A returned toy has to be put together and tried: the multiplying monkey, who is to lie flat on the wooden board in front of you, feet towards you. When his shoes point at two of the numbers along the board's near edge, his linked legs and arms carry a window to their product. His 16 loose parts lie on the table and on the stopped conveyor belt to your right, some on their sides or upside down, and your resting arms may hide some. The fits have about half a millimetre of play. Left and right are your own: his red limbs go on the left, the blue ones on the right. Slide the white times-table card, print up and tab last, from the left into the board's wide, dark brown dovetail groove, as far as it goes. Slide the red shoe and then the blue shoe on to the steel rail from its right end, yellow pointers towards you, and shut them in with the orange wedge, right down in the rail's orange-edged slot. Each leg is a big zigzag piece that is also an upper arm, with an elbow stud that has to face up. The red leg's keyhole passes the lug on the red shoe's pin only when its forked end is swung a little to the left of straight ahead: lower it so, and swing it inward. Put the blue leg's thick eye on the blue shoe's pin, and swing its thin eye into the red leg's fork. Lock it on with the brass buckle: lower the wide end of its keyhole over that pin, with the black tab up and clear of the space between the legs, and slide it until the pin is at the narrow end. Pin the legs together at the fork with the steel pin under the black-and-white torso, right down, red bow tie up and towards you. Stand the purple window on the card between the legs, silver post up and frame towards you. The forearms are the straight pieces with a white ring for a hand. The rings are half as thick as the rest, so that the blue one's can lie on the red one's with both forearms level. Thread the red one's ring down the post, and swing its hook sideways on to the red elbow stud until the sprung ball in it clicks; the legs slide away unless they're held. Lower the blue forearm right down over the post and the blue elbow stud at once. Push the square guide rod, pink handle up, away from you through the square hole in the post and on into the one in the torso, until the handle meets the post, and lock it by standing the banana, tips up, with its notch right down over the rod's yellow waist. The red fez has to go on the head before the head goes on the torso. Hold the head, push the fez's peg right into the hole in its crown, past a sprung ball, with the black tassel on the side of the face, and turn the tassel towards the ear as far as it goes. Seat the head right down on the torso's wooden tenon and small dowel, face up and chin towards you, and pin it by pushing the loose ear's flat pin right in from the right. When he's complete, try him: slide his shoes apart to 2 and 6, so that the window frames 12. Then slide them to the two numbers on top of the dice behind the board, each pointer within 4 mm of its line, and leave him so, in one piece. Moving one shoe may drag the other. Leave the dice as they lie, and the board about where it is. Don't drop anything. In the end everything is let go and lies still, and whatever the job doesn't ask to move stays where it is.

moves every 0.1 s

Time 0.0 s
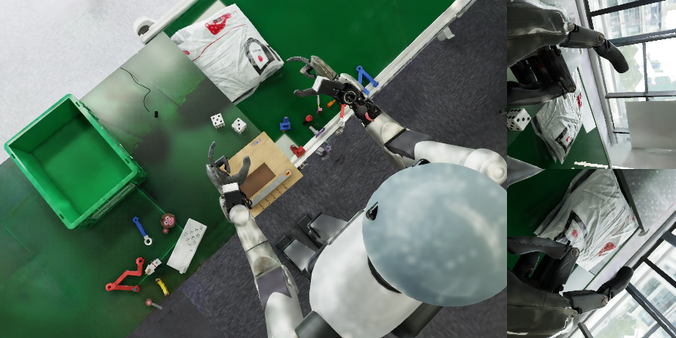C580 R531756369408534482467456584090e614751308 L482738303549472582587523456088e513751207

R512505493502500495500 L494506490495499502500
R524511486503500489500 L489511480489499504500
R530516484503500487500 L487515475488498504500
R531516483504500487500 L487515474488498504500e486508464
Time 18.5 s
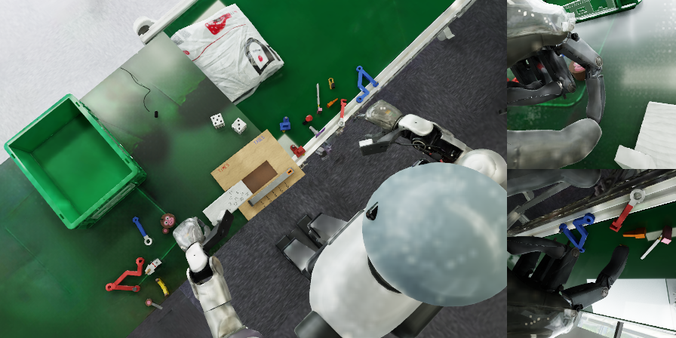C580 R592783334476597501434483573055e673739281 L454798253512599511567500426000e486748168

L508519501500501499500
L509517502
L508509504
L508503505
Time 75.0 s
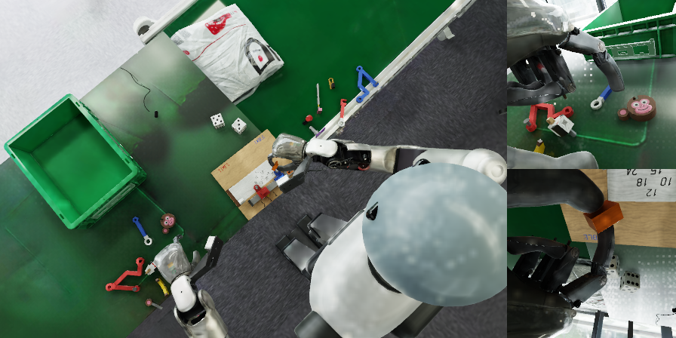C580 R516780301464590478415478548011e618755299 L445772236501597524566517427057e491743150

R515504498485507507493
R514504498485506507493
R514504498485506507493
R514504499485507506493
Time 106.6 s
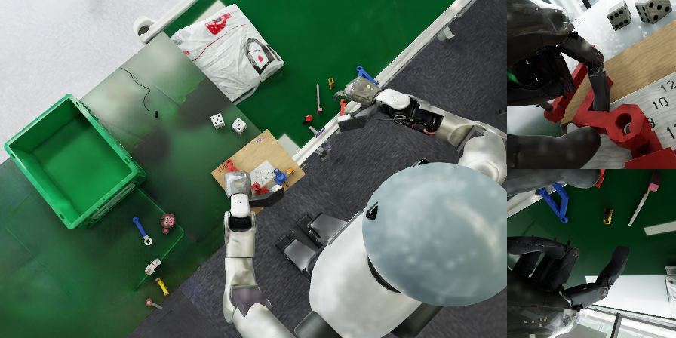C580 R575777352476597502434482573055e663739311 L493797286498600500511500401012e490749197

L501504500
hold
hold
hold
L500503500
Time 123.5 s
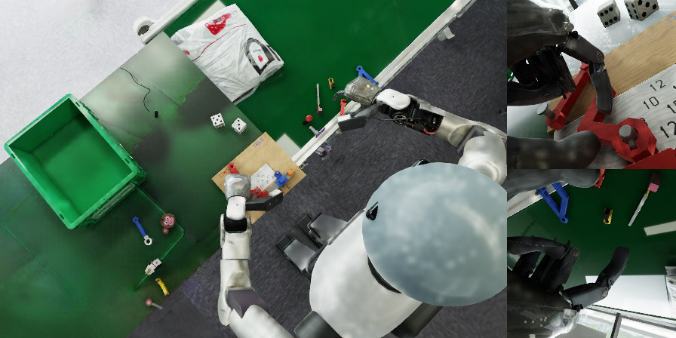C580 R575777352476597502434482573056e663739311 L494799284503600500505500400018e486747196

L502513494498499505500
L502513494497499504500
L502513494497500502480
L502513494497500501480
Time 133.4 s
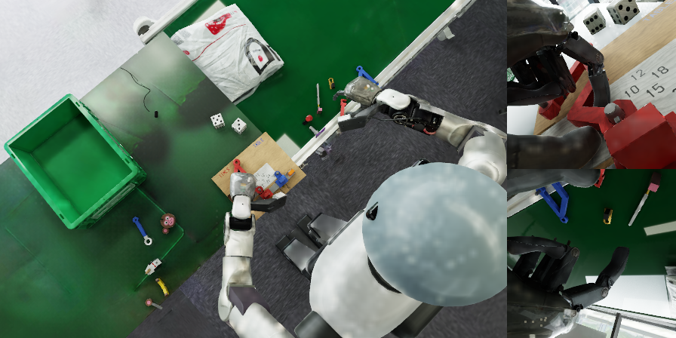C580 R575777352476597502434482573056e663739311 L497803284497600502495502400012e486747198

L499502500499505501492
L499502500499506501492e491494505
L499502500500506501492e491494505
L499502500500504500492
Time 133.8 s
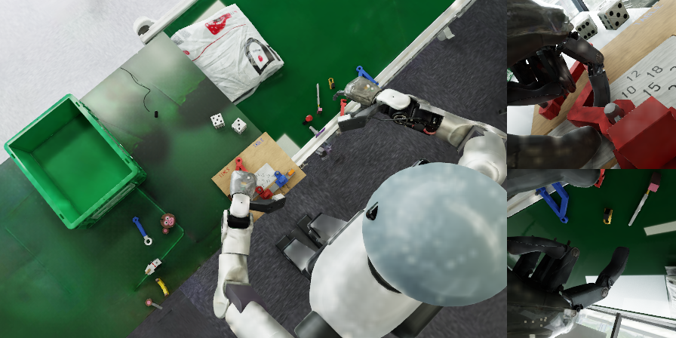C580 R575777352476597502434482573056e663739311 L497803285497600502487502401012e484745200

L499502499
L499502499
L499502499
L499502499
L499502499
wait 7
L500501500499504501492
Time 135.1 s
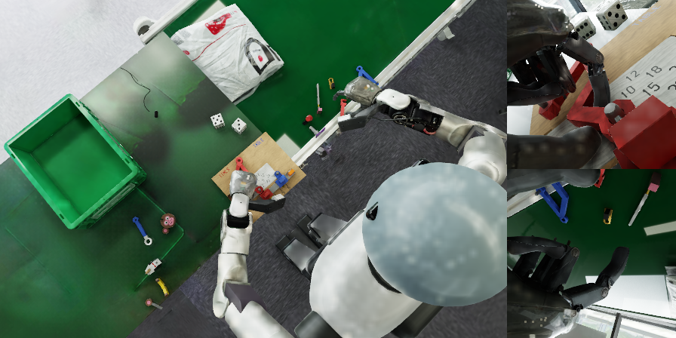C580 R575777352476597502434482573056e663739311 L497803285497600502485502401012e483745200

L500501500499508500492
L500501501499510500492
L500501501499510500492
L501501502499510501492
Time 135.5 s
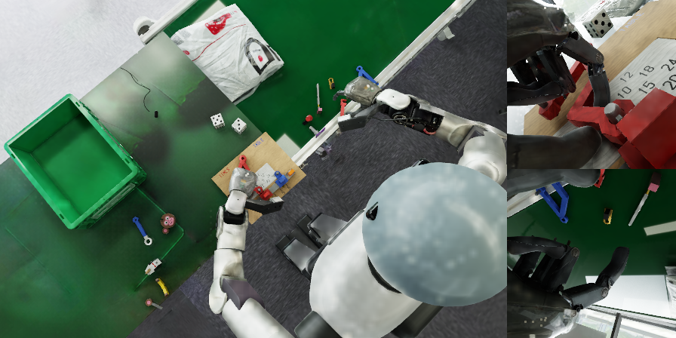C580 R575777352476597502434482573056e663739311 L496803285498600501472501404012e481742204

L501501502499510501492
L501501501500506500492
hold
hold
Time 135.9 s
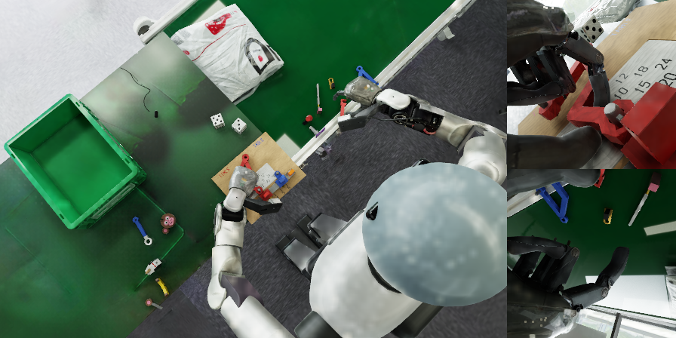C580 R575777352476597502434482573056e663739311 L496803286498600501465500406012e481741206

hold
L501501500500500500517
L501501500500500500517
L501501500500500500510
L500503498
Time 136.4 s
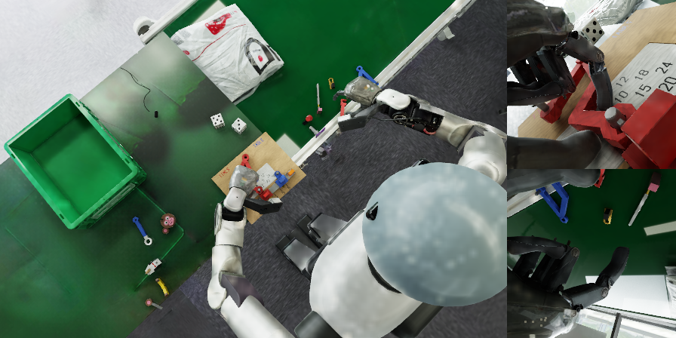C580 R575777352476597502434482573056e663739311 L497802286498600502465501406019e480741206

L500503498
L500503498
L500503498
L500503498
L500503498
L500503498
L500503498
L500503498
L500503498
L500503498
L500503498
L500503498
L500503498
L500503498
L500503498
L500503498
R509509507499501497500 L500493498
R518518515499501495500 L501483498
R522522519500501494500 L501475500
R514513513500501496500 L500483501
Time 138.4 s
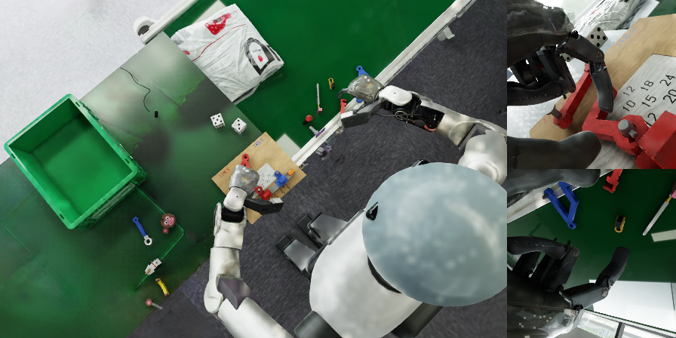C580 R581784358483598501434487574056e664737312 L497796285497600501465500406020e478740203

R514513512500501496500 L493486495502497500500
R518519516500501495500 L488485489502493499500
R522522519500502493500 L485485485502491498500
R513513513500501496500 L492491490501495499500e491498485
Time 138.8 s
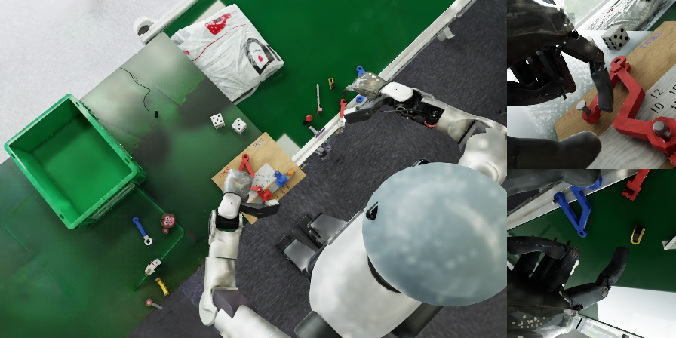C580 R588791363490599501434493575056e664736314 L492791282498600503474502403020e475740196

R513512513500501496500 L489494487501493499500e492498482
R518518516499501495500 L483492483503490499500
R521521520500501494500 L479493478503488498500
R512513513500501496500 L489497485501493498500
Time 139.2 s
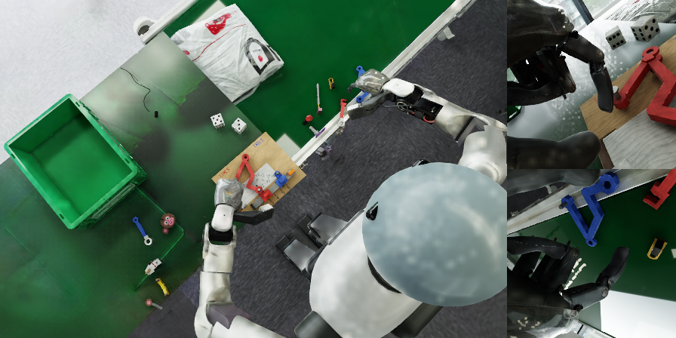C580 R595798369497600500435498576056e662736316 L486788275500600505487505401020e472740187

R512512513500501497500 L488496486501493498500
R518518516500501495500 L484492483502490498500
R521522519500501494500 L479493478502488498500
R511513512500501497500 L489496486502493498500
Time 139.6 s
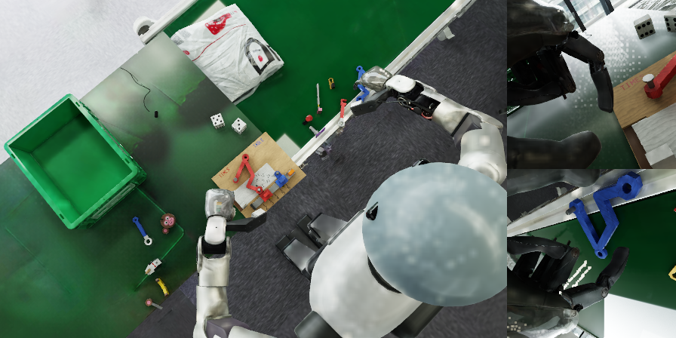C580 R602805375504600500436502577056e659737318 L479785269501600508501508400020e472740178

R510512512499501497496 L488496486502492499509
R516518516499501495500 L484493482502489498509
R519521520500502494500 L480493478502488498505
R509512512500501497500 L489496486502493499500
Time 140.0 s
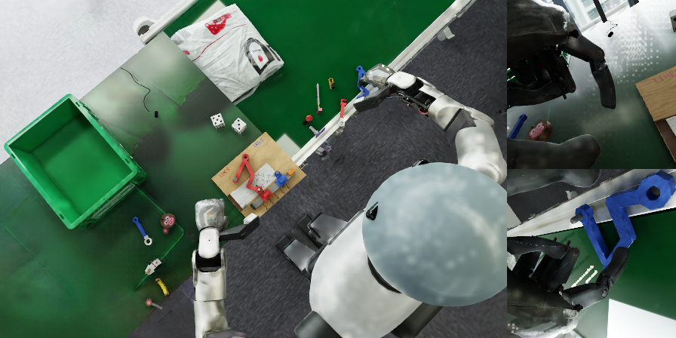C580 R610813381511599499438508578056e655737321 L472783262502599511515511402027e472739169

R500503504 L487495484502492498507
R498500501 L481491479503488497507
L479493479502488498505
L481494478502488498509
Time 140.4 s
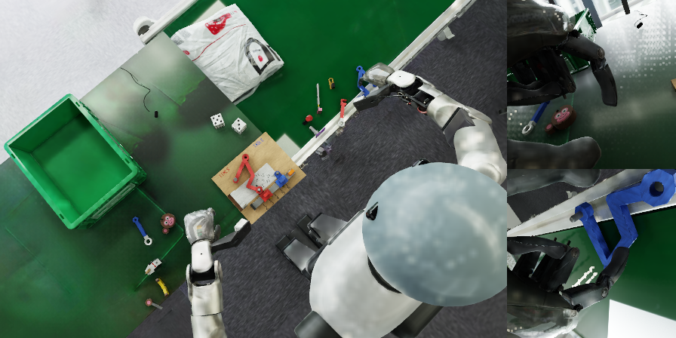C580 R610813382511599499438508578056e653738322 L465780255503599515531513406032e473737161

L479491477503487498509
L481493478502489498506
L481493478502488498512
L480492478502487498512
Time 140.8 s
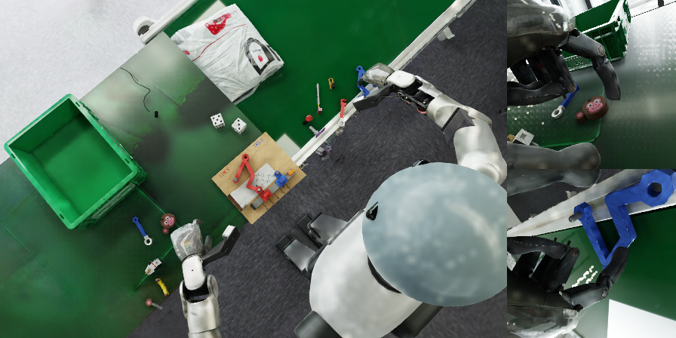C580 R609813382511599499438508578056e653738322 L456776246503598519548515414043e474734153

L482493480502489498507
L491496488501494499500
L493497490501495499512
L491496490502494499512
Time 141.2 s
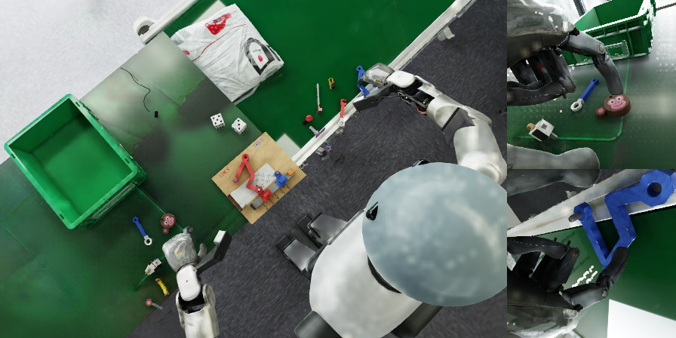C580 R609813382511599499438508578056e653738322 L451774241503598521557516420052e475732148

L490496490501494500507
L494497492501496499500
L495497494501497499500
L496498495501497500500
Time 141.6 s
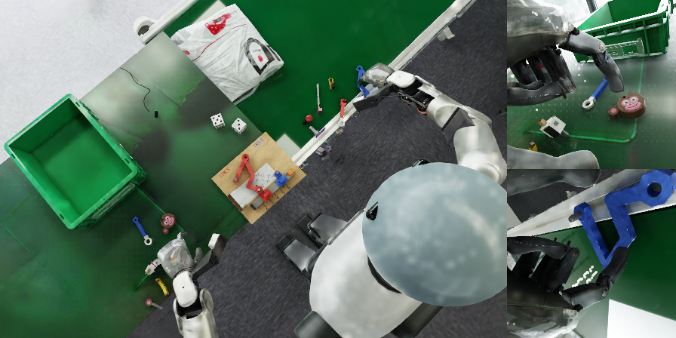C580 R609813382511599499438508578056e653738322 L447773238502597522562516423055e476731145

L496498496
L497498496501498499500
L497498496501497499500
L497498496
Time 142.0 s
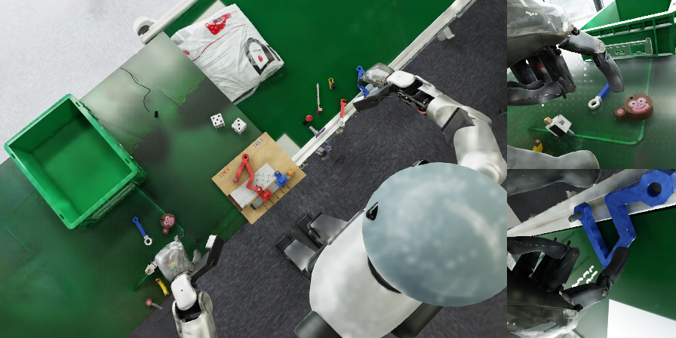C580 R609813382511599499438508578056e653738322 L446773236502597523565516426055e476730144

L498498497
L499498499
Le504504500
Le504504500
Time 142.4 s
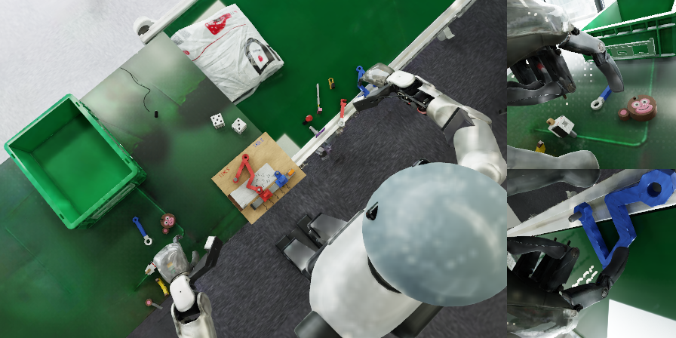C580 R609813382511599499438508578056e653738322 L445772236502597523565516426055e477730144

hold
hold
hold
hold
R500506500503500502486
